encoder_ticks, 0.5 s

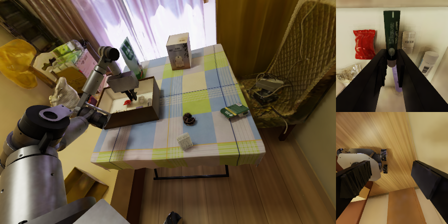R joints 136 -70 -54 -107 13 149 -8, 439 -445 -1, -30 2 -95, 1 -100 -2, 72. L joints 30 41 -100 -74 -43 114 -39, 631 660 61, 0 0 -100, 54 -84 0, 15. Base. Head 35 55. Camera 292 27 596, 44 51 -74, 50 -82 -27
3591,1252,1438,834,2201,3739,1961,72,2389,2513,913,1211,1553,3346,1602,15,0,0,2048,2443,2668

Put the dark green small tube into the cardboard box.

3591,1252,1438,834,2201,3739,1961,72,2432,2546,906,1235,1577,3286,1617,11,0,0,2048,2442,2669
